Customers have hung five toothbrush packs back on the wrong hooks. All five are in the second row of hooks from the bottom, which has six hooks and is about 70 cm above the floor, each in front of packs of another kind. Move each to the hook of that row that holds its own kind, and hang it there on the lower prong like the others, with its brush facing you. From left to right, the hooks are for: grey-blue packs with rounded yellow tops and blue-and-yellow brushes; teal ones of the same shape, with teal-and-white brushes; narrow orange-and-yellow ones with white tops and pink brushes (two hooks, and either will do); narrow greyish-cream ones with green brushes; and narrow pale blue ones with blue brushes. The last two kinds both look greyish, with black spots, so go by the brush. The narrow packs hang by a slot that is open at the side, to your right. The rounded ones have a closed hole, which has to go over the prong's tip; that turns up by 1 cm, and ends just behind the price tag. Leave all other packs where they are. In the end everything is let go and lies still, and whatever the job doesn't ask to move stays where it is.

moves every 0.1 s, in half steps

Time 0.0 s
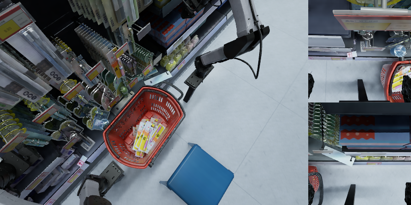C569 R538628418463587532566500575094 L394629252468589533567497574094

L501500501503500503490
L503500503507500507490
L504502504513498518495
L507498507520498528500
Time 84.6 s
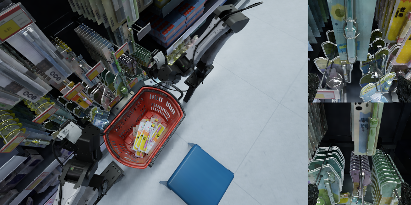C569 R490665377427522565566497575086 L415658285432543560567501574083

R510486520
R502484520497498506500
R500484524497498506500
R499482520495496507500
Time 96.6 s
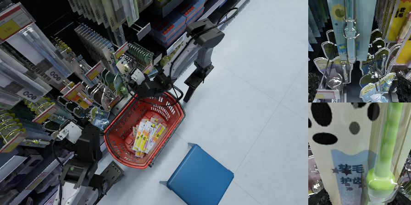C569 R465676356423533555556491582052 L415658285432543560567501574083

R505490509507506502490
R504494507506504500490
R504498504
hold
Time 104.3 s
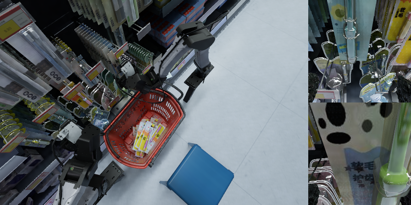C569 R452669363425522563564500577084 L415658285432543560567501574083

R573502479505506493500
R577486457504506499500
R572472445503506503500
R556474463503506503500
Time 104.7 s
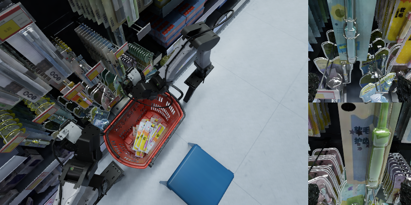C569 R461670354425522563564496577084 L415658285432543560567501574083

R528472456503506503500
R507476448504506499500
R501482442506504497500
R492496440506502495500
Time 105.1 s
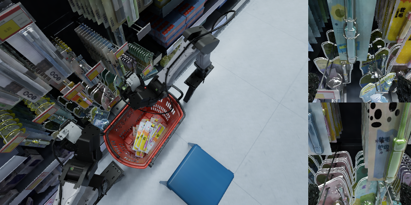C569 R459664344425521563564501577084 L415658285432543560567501574083

R484502450507504493500
R469490448506504495500
R478486458506502497500
R482488462506502497500
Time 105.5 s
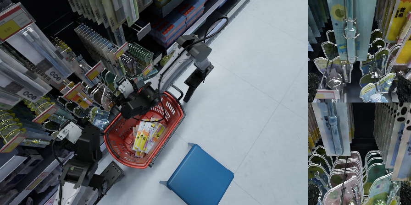C569 R453663337425522563565503576084 L415658285432543560567501574083

R483492467507502496500
R479492465507502496500
R484496471507502496500
R497498481509502495500
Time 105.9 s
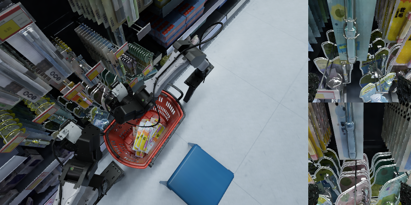C569 R447660331425522563565504576084 L415658285432543560567501574083

R498502489509502495500
R496504496509502495500
R494502497509502495500
R493502501509502495500
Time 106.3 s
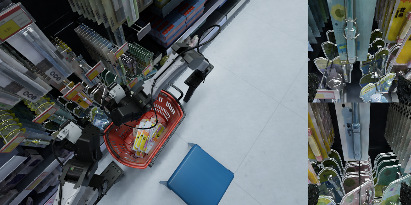C569 R444660329425522563565504576084 L415658285432543560567501574083

R491502502509502495500
R493504507510502493500
R492508512510502493500
R495508515507502493500
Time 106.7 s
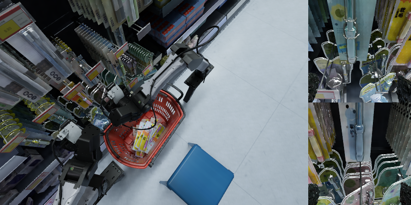C569 R443659329425522563565502576084 L415658285432543560567501574083

R495506513506502495500
R498506507504502496500
R500508503
R500506503
R500508503
R500506503
R500508503
R500508503
R500506503
R500506503
R500506503
R500506503
R500506503
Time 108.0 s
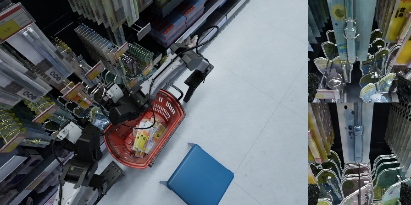C569 R442659330426522563565501576084 L415658285432542560567501574083

R501506504
R503506503
R503504503
R503504503
R504502504
R504502504
R494512503502498496500
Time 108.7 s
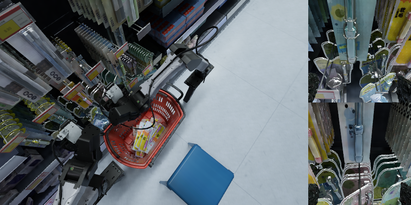C569 R442660330426522564565501576084 L415658285432542560567501574083

R486522502502494493500
R467530511502492493500
R448536517502492496500
R434536528500492497500
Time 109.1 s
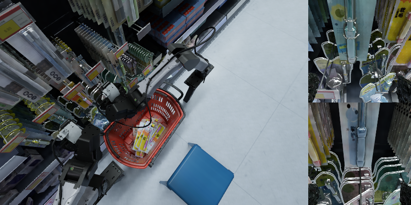C569 R437661333426521564565499576084 L415658285432542560567501574083

R423534532499490499500
R441524518497490500500
R440514520496490501500
R437510522496490501500
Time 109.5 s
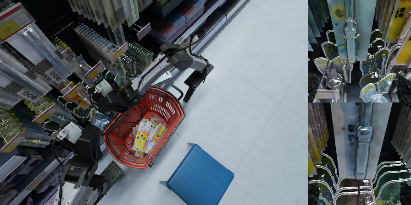C569 R428666340426522564565496576084 L415658285432542560567501574083

R447504513494490503500
R450500519494490503500
R449496522496492504500
R448494520494492505500
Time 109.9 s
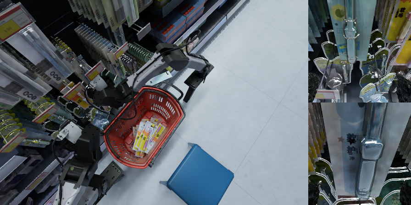C569 R421667346426523564565495576084 L415658285432542560567501574083

R451496520494492505500
R463498512494492505500
R472496501494492505500
R479496489494492505500
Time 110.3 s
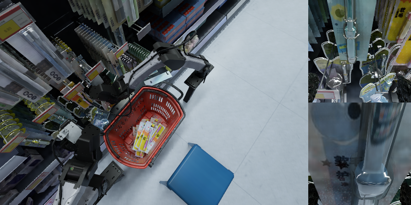C569 R417667350427523564565495576084 L415658285432542560567501574083

R484494485493492507500
R487496485494492505460
R489496485494492505460
R491496487494494505460
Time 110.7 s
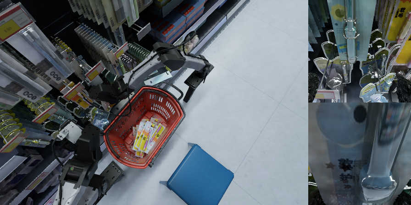C569 R416667350427523564565496576061 L415658285432542560567501574083

R489496488494494505460
R491496487494494505460
R491496487494494505460
R502476482493496507490
R517456477494498508490
R528462474494500505490
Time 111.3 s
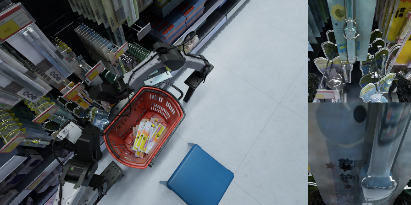C569 R416667350427523564565495576061 L415658285432542560567501574083

R539470475497502503490
R551468464
R559468457
R567468455496500504490
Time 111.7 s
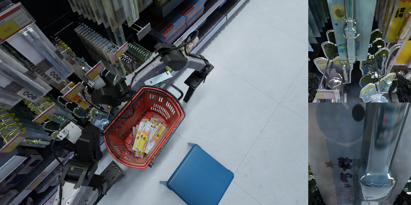C569 R421667347428523565566495575061 L415658285432542560567501574083

R570468455497502506490
R572466454
R574464454
R566450456497500506490
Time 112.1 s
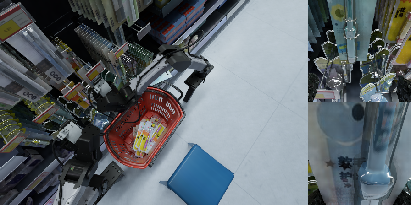C569 R428667340428523565566495575061 L415658285432542560567501574083

R559436460495500507490
R550432468497500508490
R547430471497500508490
R542430472495500510490
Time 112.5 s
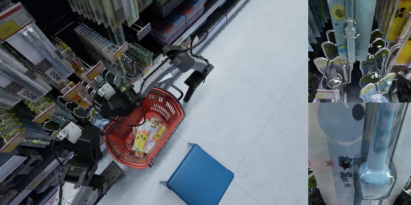C569 R433666336428523565566493575061 L415658285432542560567501574083

R542430472494500511490
R538438474494500511490
R532446476494498511490
R526450481495498510490
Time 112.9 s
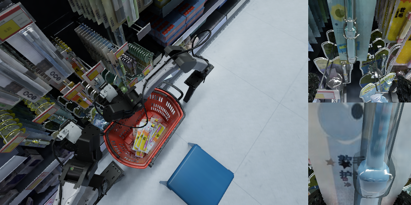C569 R436663333428522565566494575061 L415658285432542560567501574083

R523452484495498510490
R522452485495498510490
R520454490495498510490
R517460492495500507490
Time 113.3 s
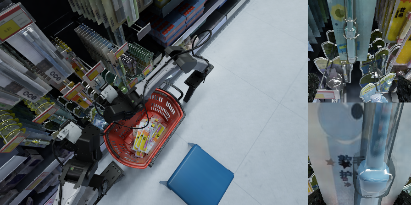C569 R437663332427522565565494575061 L415658285432542560567501574083

R513466496495500507490
R511470498495500507490
R509474498494500505490
R507480499494500505490
R506482497494500505490
R506482497494500505490
R506482497494500505490
R506480497494500505490
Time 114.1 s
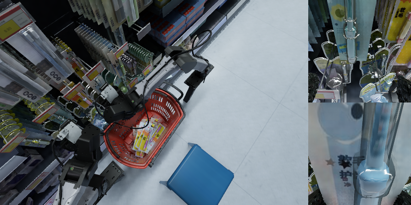C569 R437663332427522565565494575061 L415658285432542560567501574083

R506480497494500505490
R506482497494500505490
R506482497496500504490
R506480497
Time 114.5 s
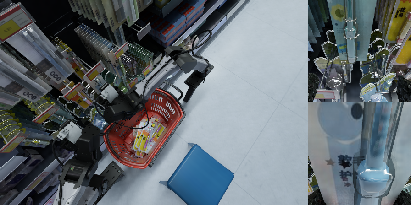C569 R437663332427522565566495575061 L415658285432542560567501574083

R506480497
R506480497
R506480497
R506480497496498504490
R506480497
R506480497
R510462493498498510490
R513442488501498518490
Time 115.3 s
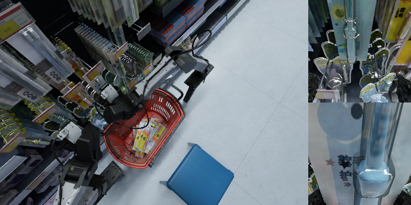C569 R437663332427522565566495575061 L415658285432542560567501574083

R516446488501498518490
R517450490502498517490
R516458491501500513490
R513464494501500510490
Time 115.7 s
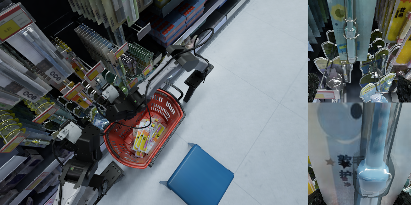C569 R438661331425519564565497576061 L415658285432542560567501574083

R513466494501500510490
R514466495501500510490
R511472498501502507490
R509476498500502506490
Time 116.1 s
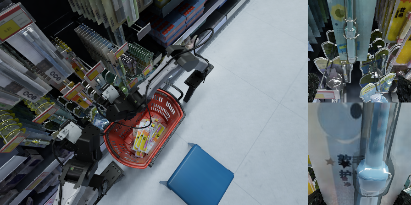C569 R437661331425518564564497576061 L415658285432542560567501574083

R507480499
R503484500
R503486500
R503486500
R503486500
R503486500
R503486500
R503486500
R503488500
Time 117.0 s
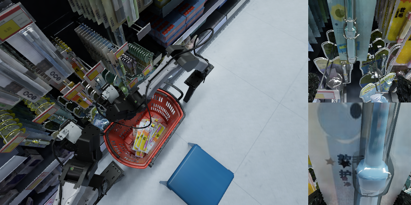C569 R437661331425517564564498576061 L415658285432542560567501574083

R504490502
R504490502
R504490502
R504490502
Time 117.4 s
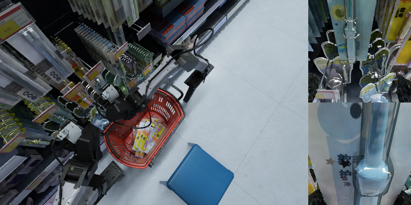C569 R437661331425517564564499576061 L415658285432542560567501574083

R504490502
R506490503
R506492503
R506492503
R506492503
R506492503
R514506501504504499490
R521522500506504495490
R523534498506506495490
R523544498506506495490
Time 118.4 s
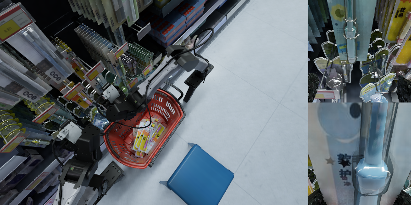C569 R438661332426517565566498575061 L415658285432542560567501574083

R522568488500502492490
R521592481495498488490
R536598486492498485490
R547594495489496485490
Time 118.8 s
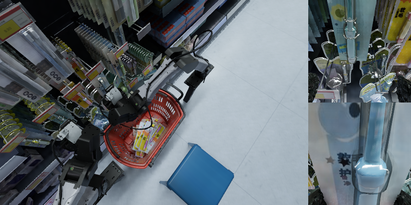C569 R440665331427518566567501574060 L415658285432542560567501574083

R564582514486496488490
R575564529483494491490
R571528546485494495490
R560494554484496501490
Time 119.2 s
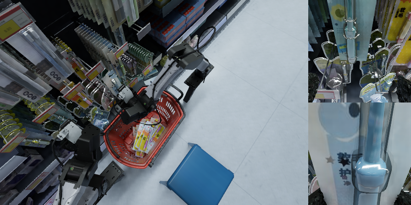C569 R453678339428524565567496574060 L415658285432542560567501574083

R547484555484498506490
R525492537487498504490
R528504540490496501490
R536508548492496497490
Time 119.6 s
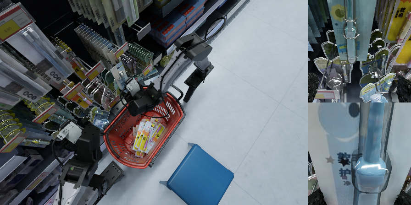C569 R460676346428524565567500574060 L415658285432542560567501574083

R548508562493494495490
R548502562493494498490
R547502560493494498490
R547508557494494497490
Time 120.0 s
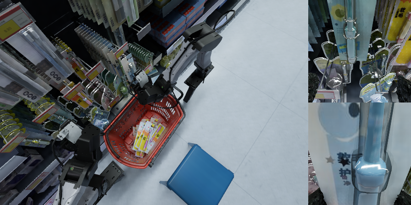C569 R470676358428524565567499575060 L415658285432542560567501574083

R545512556493494495490
R547516557495494494490
R547518557496494493490
R531514537496494496490
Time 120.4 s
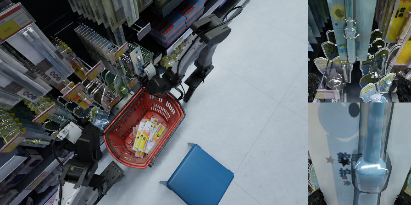C569 R480677369429525565567497574060 L415658285432542560567501574083

R529514535497490494490
R535514541497488494490
R547518555499486493490
R543512550499482493490
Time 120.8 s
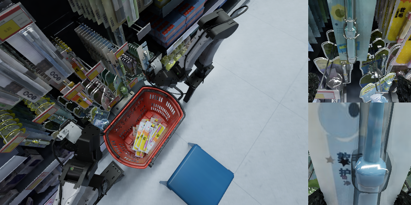C569 R488679378428525565566494575060 L415658285432542560567501574083

R532508536499478493490
R523506525499478493490
R512506513497478494490
R508508506497480494490
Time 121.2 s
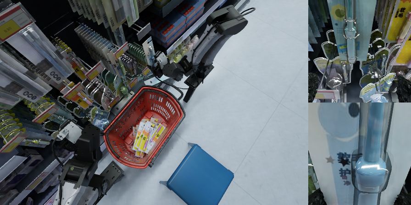C569 R494679385426526562562492578060 L415658285432542560567501574083

R496498504502486496490
R484488506509492498490
R480484508510496499490
R480484508510498499490
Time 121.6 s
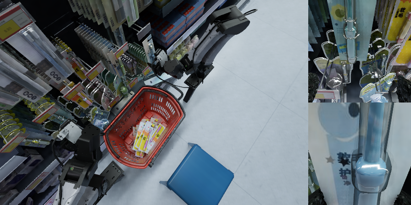C569 R493677388425523562561488578060 L415658285432542560567501574083

R483492502507498499490
R485496498
R487498495
R489498497
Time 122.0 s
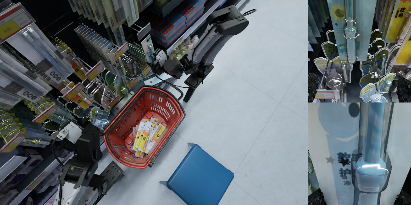C569 R493676388425522563561485578060 L415658285432542560567501574083

R489498497
R489500497
R490500495
R490500495
R489500497
R490500495
R490500495
R490500495
R490500495
R479488498496500504490
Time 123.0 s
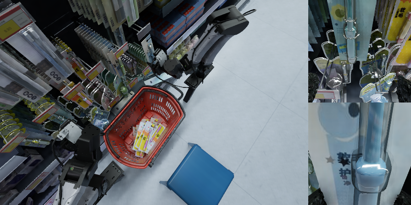C569 R493676388425522563561485578060 L415658285432542560567501574083

R469474499494502508490
R465466497492502512490
R466468493492500512490
R468466491492498512490
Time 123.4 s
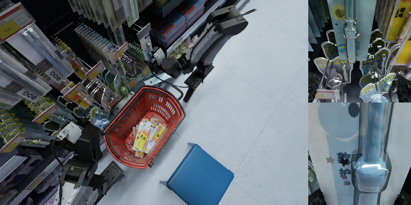C569 R490673388426520564563489577060 L415658285432542560567501574083

R460452488491498517490
R462454488491498517490
R473470492494498511490
R482486498497498506490
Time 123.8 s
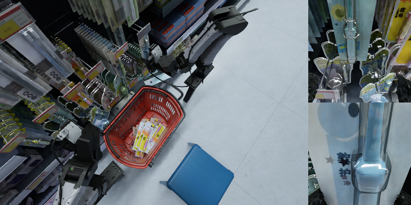C569 R485667388425517564565496576060 L415658285432542560567501574083

R484494501
R483496502499500501490
R483498502
R482498501497500500490
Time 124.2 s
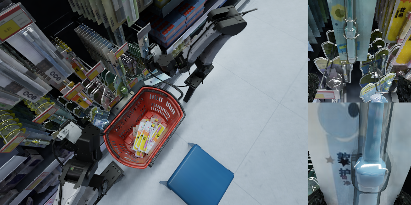C569 R484667389427516566566496575060 L415658285432542560567501574083

R483500502
R483500499
R487502498
R489502494
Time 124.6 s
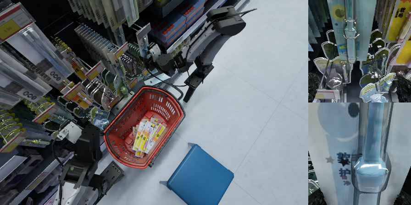C569 R484667390428516567567496574060 L415658285432542560567501574083

R488500492
R490502492
R495504491
R495504491
R495504491
R495504494
R495504494
R495504494
R495504494
R495504494
R495504494
R495504494
R495504494
R495504494
R496504496
R497502494
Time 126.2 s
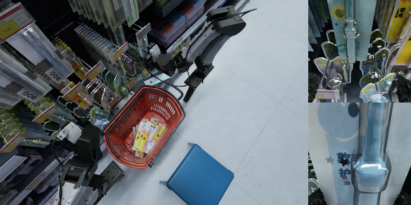C569 R483667389427517566566496575060 L415658285432542560567501574083

R499502496
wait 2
R496510498499496499490
R493518495497490497490
R490520498497490500490
R490522501499490501490
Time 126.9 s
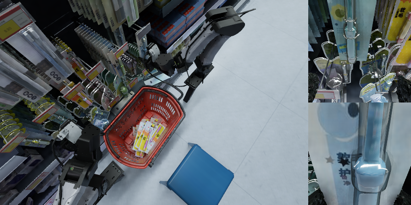C569 R482668389425517564565498576060 L415658285432542560567501574083

R484518506500492503490
R476510509503492506490
R470500508504492507490
R471494507504492507490
